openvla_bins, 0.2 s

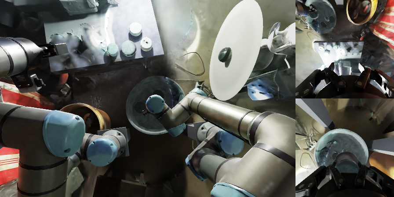R 33 58 929, 0 12 99, -86 50 -6, 71. L -309 -155 489, -7 -38 92, -99 13 -2, 87. Camera 1369, 0 -12 -99

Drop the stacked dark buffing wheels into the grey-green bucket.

128 128 128 128 128 128 255 128 128 128 128 128 128 255
